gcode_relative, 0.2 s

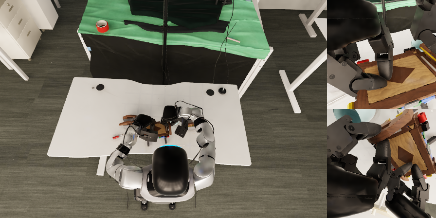R 326 -22 156, 3 -1 -100, -5 100 -1, 10, tips 4 74 129, 3 92 123, -44 44 62. L 301 81 131, -3 -19 -98, -81 58 -8, 0, tips 19 -79 125, 19 -80 127, -33 -36 59. Camera -133 37 1129, 50 -3 -87, -1 -100 2

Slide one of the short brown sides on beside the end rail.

T1 G91 G1 X-0.5 Y0.1 Z0.1 A-0.1 B-0.1 C0.2 S0.0
T2 G91 G1 X0.1 Y0.1 Z0.4
